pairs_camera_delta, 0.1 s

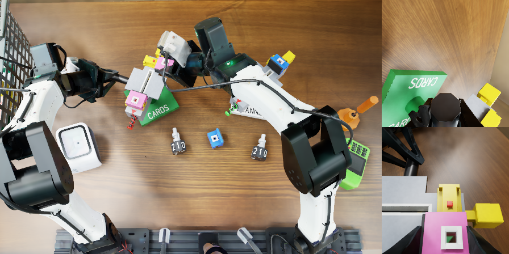R -65 -163 848, -77 -10 63, 34 -90 27, 40. L -219 -141 898, 56 -28 78, 23 -85 -47, 20. Camera 906, -1 -30 -95

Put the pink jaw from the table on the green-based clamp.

R: position x=-13 y=-4 z=+3 rotation rx=-0.3 ry=+0.3 rz=+0.1 grip=-15 | L: grip=-6
